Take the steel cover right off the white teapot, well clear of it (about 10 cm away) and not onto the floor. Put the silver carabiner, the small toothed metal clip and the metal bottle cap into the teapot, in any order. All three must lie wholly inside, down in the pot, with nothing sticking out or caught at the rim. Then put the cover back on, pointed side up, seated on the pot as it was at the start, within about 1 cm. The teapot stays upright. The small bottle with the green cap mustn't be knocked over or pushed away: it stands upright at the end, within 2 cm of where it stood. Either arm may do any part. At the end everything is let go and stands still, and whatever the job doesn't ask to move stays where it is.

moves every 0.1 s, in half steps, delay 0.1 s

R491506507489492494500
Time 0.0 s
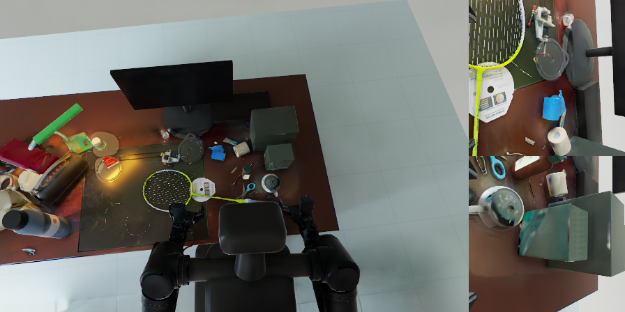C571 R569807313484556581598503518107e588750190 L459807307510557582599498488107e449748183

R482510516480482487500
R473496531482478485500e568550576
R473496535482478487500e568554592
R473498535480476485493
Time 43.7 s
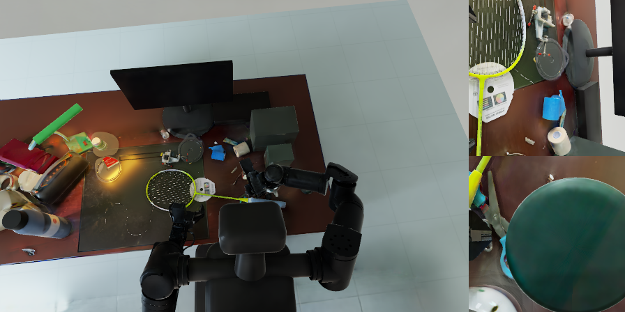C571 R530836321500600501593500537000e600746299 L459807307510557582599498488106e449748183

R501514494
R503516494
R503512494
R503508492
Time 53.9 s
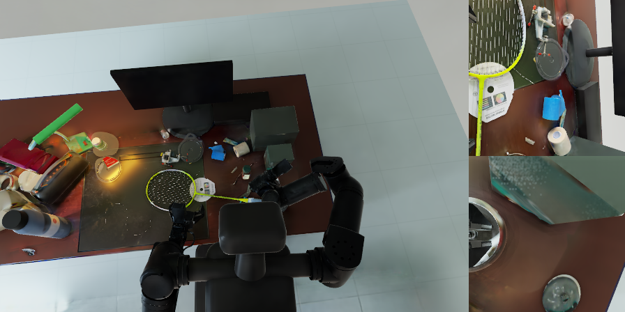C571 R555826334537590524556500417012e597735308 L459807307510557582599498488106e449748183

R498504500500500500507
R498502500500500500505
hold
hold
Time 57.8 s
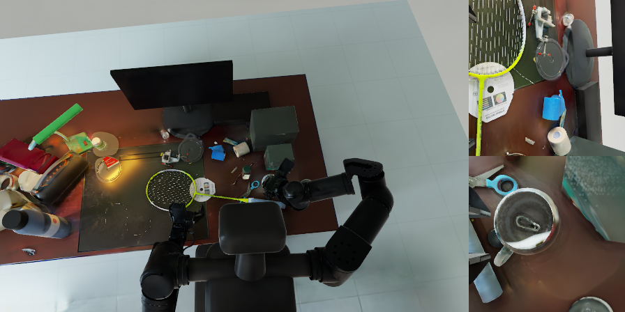C571 R549822319505600508582501442040e618726300 L459807307510557582599498488106e449748183

R494552483507496493500
R501544494505500495500
R498534498
R500532498
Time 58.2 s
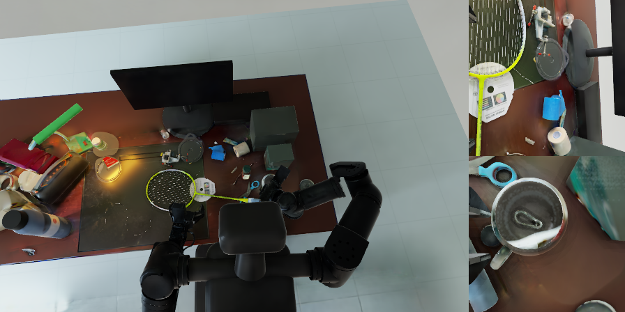C571 R548830317510598515583500444040e612732302 L459807307510557582599498488106e449748183

R502528500e499520490
R502522498e501518490
R500516498
R500514500
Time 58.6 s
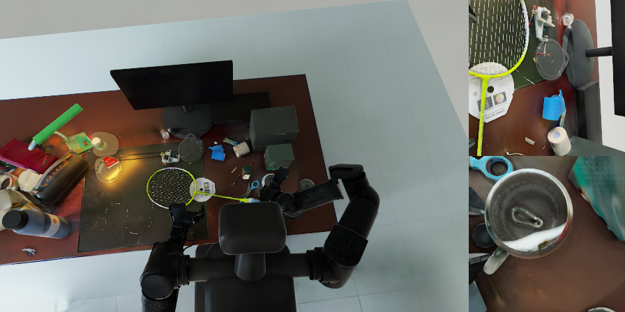C571 R549835318510598515583500444040e611735301 L459807307510557582599498488106e449748183

R498514502
R498514500
R498510500
R498504498500500502492
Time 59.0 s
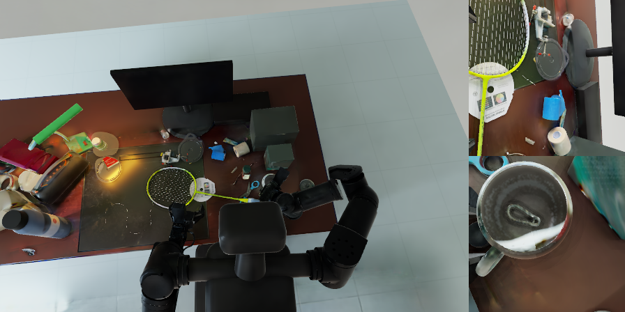C571 R549838318511598515583500444040e611736300 L459807307510557582599498488106e449748183

R496500497500500502492
R496500497498500500484
R496500497498500500484
R496500499500500500484
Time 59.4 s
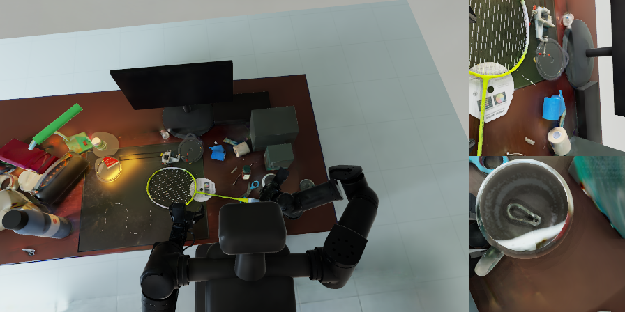C571 R549838318510598515583500444029e611736300 L459807307510557582599498488106e449748183

R498500500500500500484
R498500500500500500492
R500500500500500500492
R500498500500500500492
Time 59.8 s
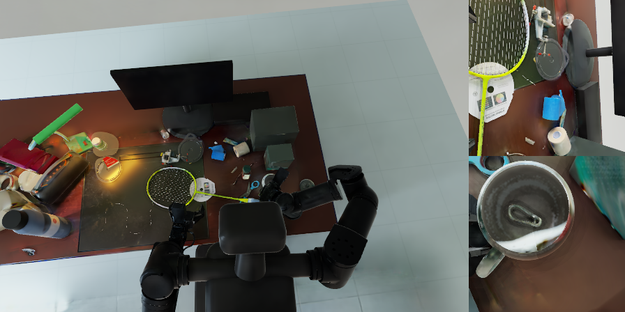C571 R549838318510598515583500444028e610736300 L459807307510557582599498488106e449748183

R500496500
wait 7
R487484494
R473468490
R469444488500498502473
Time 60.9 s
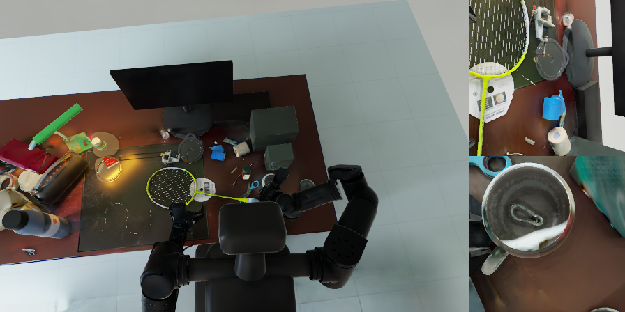C571 R547835317511598514582499443028e611735301 L459807307510557582599498488106e449748183

R477426489
R496428516497498506490
R511436540493500509490
R527460564491502509490e549464483
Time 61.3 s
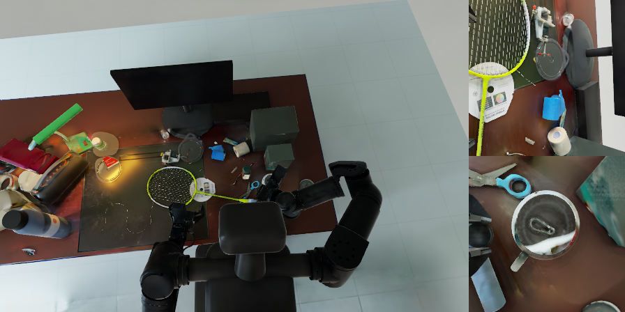C571 R545823316509599511583499444028e613730302 L459807307510557582599498488106e449748183

R530484571490502511490e539476481
R533498567491504509490
R525510552493502505490
R518518541495502503490
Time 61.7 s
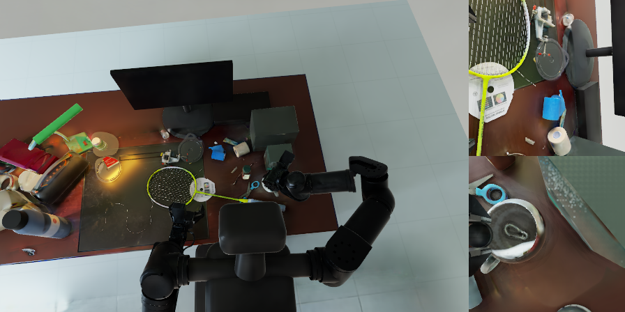C571 R550820328502600503583500444028e620725300 L459807307510557582599498488106e449748183

R514522526
R508516517498500502490
R499516504
R500518502e497520493
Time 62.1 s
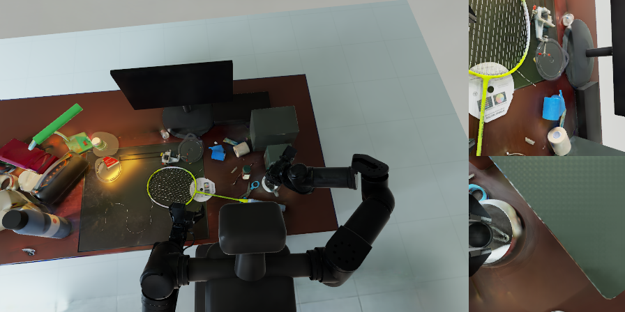C571 R553823333501600501583500444028e619725300 L459807307510557582599498488106e449748183

R498520498e497522492
R499520496
R499518496
R498516500
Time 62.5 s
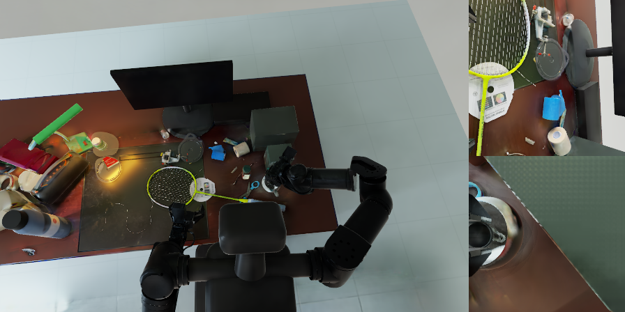C571 R553826333501600500583500444028e619728299 L459807307510557582599498488106e449748183

R498516498
R500512498
R500508498500500500514
R500504498500500500507
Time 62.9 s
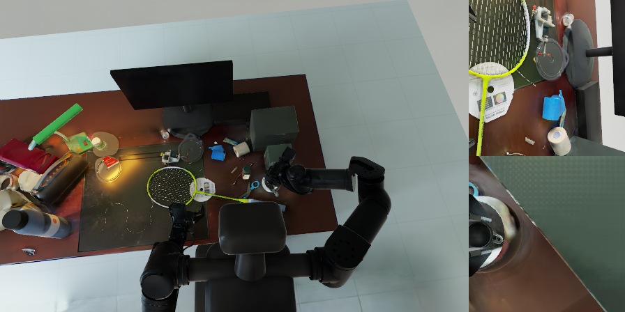C571 R553828333500600500583500444028e618728299 L459807307510557582599498488106e449748183

R498504498500500500505
R498504498
R498504498
hold
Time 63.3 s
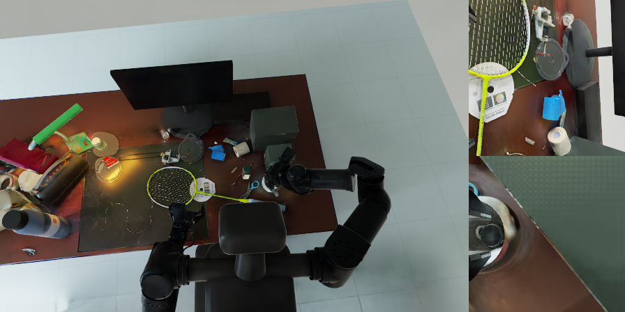C571 R552829333500600500583500444035e618728299 L459807307510557582599498488106e449748183

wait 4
R500474500
R498450500
R472452496500486500492
R449468489502474502492
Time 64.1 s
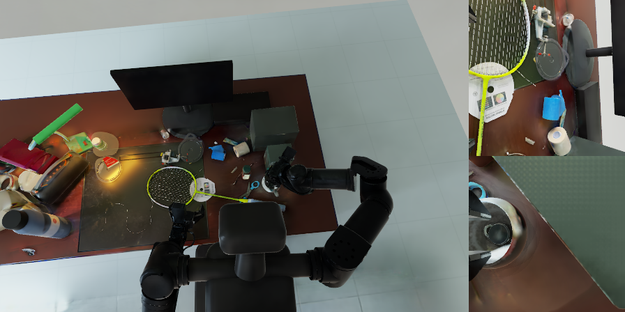C571 R551823332501600500584499446032e618727300 L459807307510557582599498488106e449748183

R430484482502466502485e467512520
R430494478500464500489e458518522
R430502478498464500486
R436504481500464500490
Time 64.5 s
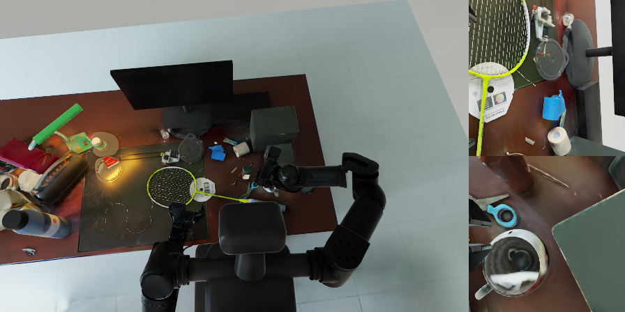C571 R539821328500600500594500466018e612728303 L459807307510557582599498488106e449748183

R438516483500466500485
R440526483500468500489
R457520490500478500500
R480528495500492500500
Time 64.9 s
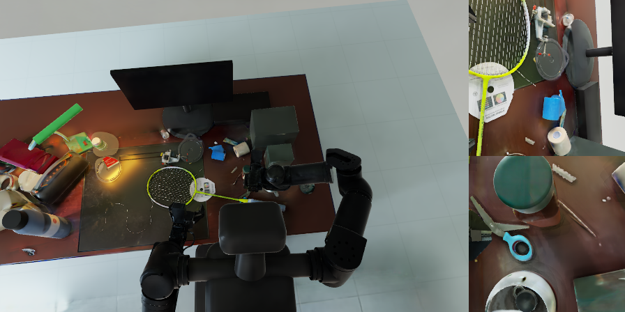C571 R527825325500600500599500489000e602731308 L459807307510557582599498488106e449748183

R496540499e487528492
R501542494e490530488
R497532493
R496520497
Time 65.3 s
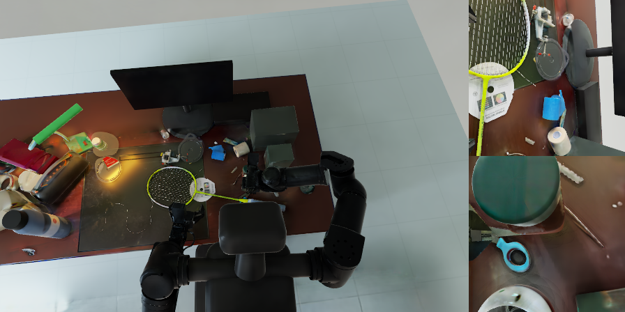C571 R526832324500600501600500491000e599734307 L459807307510557582599498488106e449748183

R498516500
R500516500
R500516498
R500514498
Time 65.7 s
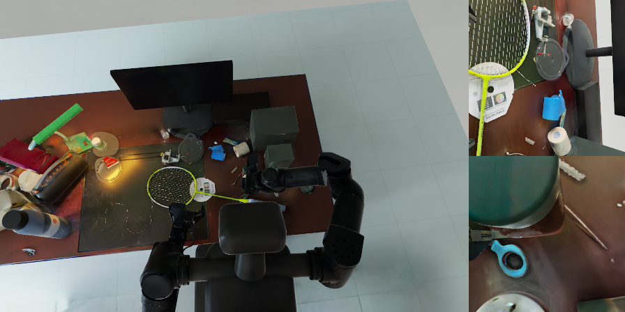C571 R525835324500600500600500491000e597736307 L459807307510557582599498488106e449748183

R500510498
R500508500
R500510500
R500510498
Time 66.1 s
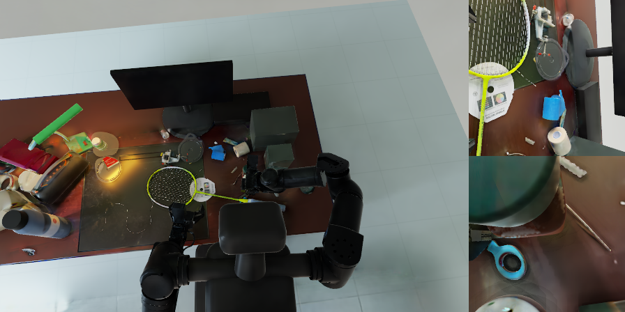C571 R525837324500600501600500491000e596737307 L459807307510557582599498488106e449748183

R500506498
R502506498
R503506496
R503506496
R503506496
R503506496
R503506496
R503506496
R503506496
R503506496
R505506497
R505506497
R505506497
R505504497
R505504497
R495504493
R489504490
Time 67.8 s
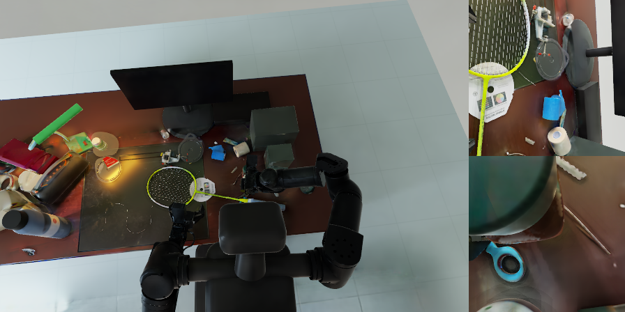C571 R524837325500600501600500491000e596737307 L459807307510557582599498488106e449748183

R486504488
R488504486
R488504486
R490504488
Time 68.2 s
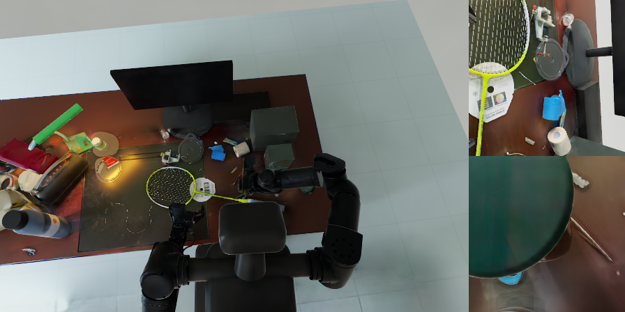C571 R522837324500600501600500490000e594738307 L459807307510557582599498488106e449748183

R490504488
R490504488
R493504489
R499504492
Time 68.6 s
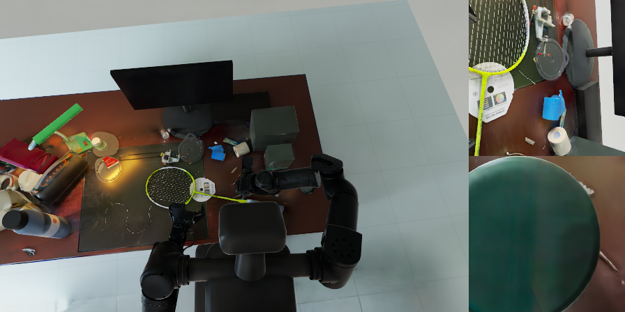C571 R519837323500600501600500491000e593739307 L459807307510557582599498488106e449748183

R501504494
R501504494
R503504494
R503504494
R503504494
R503504494
R503504494
R503504494
R503504494
R503504494
R503504494
R503504494
R503478494 L520506517489506505492
R503452494 L538512534479512509492
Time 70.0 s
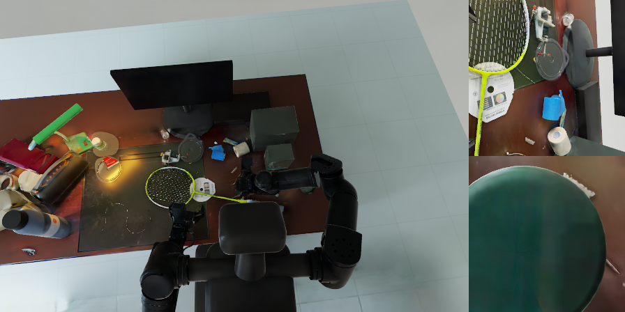C571 R519837322500600501600500491000e593738307 L460809307510559580599499488106e448749184

R502430500 L547498553480514509484e457576593
R505422507 L545496555482514510489e461576606
R507428507 L541496550485514508493
R533454511502494500514 L542498548485512506489
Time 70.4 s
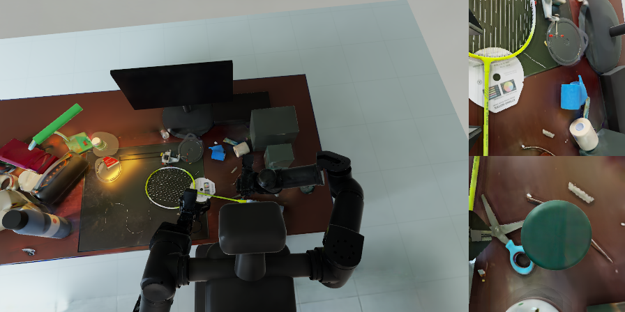C571 R520823321500600500600500491000e599733308 L468812314512574566598503478089e443764203

R559476510502490500513 L542500548483512508490
R573486510500490500511e561478480 L542502548483512508493
R576490509500490500514e560482476 L543498551485512506489e503534624
R574492508500490500512 L544502547483512508490e447510650
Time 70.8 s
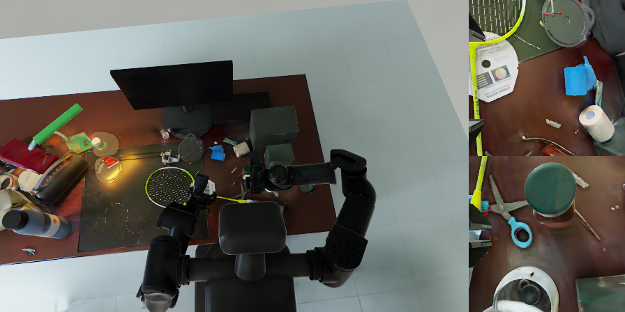C571 R531820322500600500600500499014e607729306 L476814320513583555596504471079e444772222

R574492506500490500508 L529504551482512512493
R574492508502490500514 L526510548476512513489e438482667
R576492509502490498512 L530506557472514514490e458474680
R576492509500490498508 L532504561472514514493e481466677
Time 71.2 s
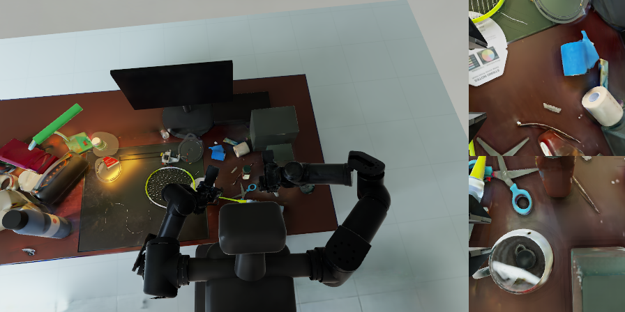C571 R547819323500600500600500508033e618724301 L485817326514590542592504462063e438772248

R573492510500492500514 L531506563471514516489e503460668
R577492511502492500513e543486464 L531506563476514515490e520456646
R577492511502492498509e542488463 L533506551480512511493
R574494508500492500514 L536506543480512511488
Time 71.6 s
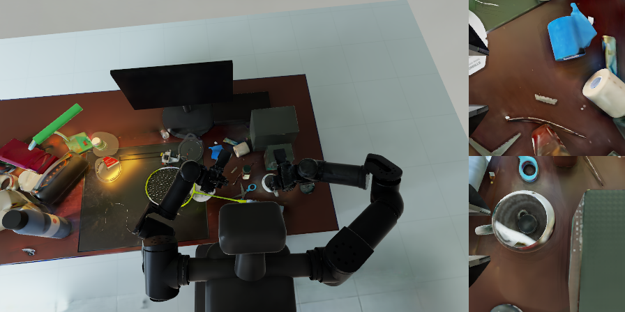C571 R560818324500600501599500515046e625720296 L491818335509596525589504454053e439766273

R574492508500490500512 L539508540479512509490e538442602
R575490511500492498508 L537504542480512509493e538432600
R575492511500492498514 L531504541482512512491
R577492511502490500513 L531502539484512510492
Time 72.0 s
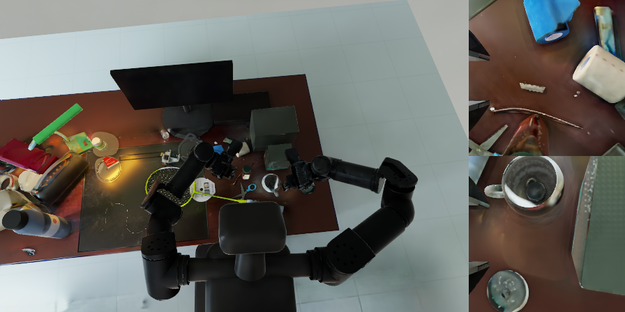C571 R574817325500600500597500523060e631716291 L499821342505600509584501446041e447756291

R575492511502492500508 L529502536485510508494
R572492508500492498513 L512498526493506507500
R564494507500492498512 L500492514
R553494508502494500509e516498476 L496498501e486482510
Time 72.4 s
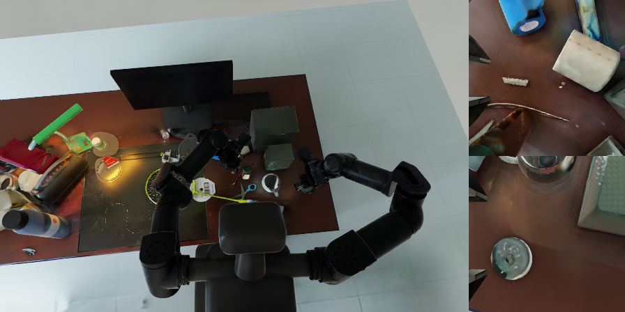C571 R588817326500600500595500531076e636713286 L504821347501600500581499442035e457745302

R544494506502496500500e513502478 Le484480512
R528496502 L489500507
R524496501500498500507 L495500503
R522496503500498500507
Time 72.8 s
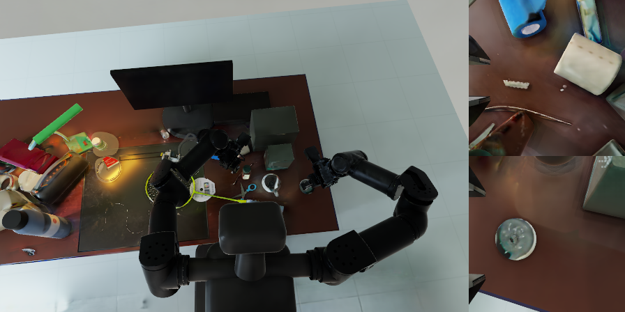C571 R596816326500600500594500534082e638713282 L503821348500600501581500442034e455743304

R522496505500498500505 L503500496e486478512
R517496506 Le484474516
R515496506 L487500508
R514494504502498500500
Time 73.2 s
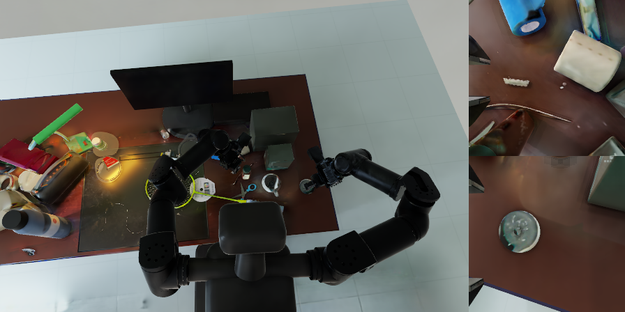C571 R600816327500600500593500536088e639712281 L503821347500600501581500441034e454740305

R516494504
R512494504 Le488474514
R505496505 Le488476512
R503496505 L489500507
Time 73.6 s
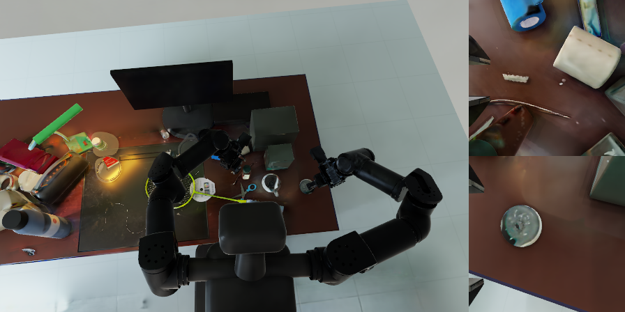C571 R602816327500600500593500537088e639712280 L504821347501600500581499442034e453739306

R501496504
R501496504 L503502494
R501498504 L503502494
R501498504
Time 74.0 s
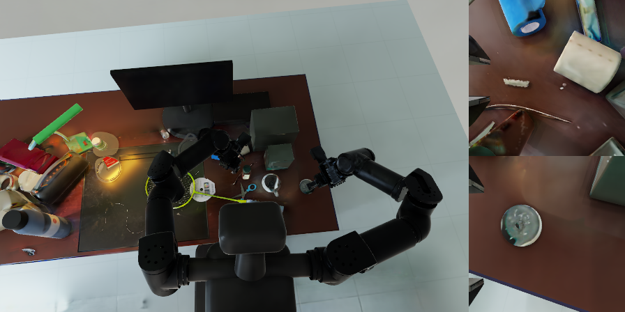C571 R602816327500600500593500537088e639712280 L503821347500600500581500441034e453738307

hold
hold
hold
hold
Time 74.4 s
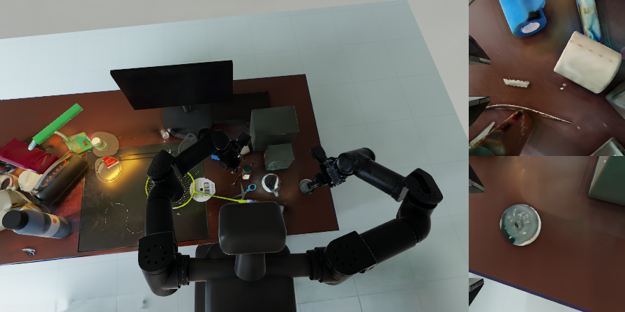C571 R602815327500600501593500537088e639712280 L503821347500600500581500441034e452737307

L496524497
L493548495
L493538491
L499536490
L503538496e514498502
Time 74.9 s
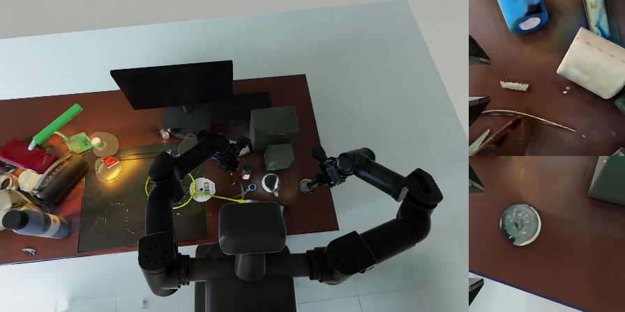C571 R602815327500600501593500537088e639712280 L502828347501600501581500442034e453739306

L501540494e514498502
L496530499
L500520502
L500518500
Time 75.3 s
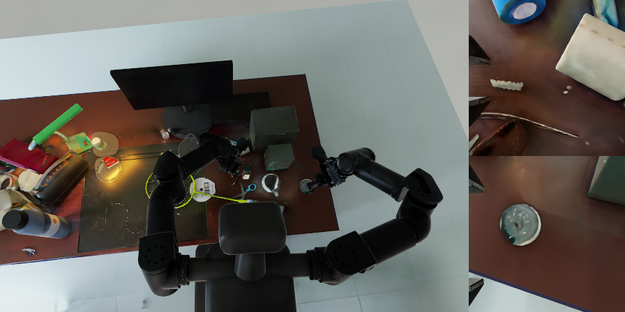C571 R602815327500600501593500537088e639712280 L502834347501600500581500442034e455739306

L500516498
L501518496
L501516496
L501516496
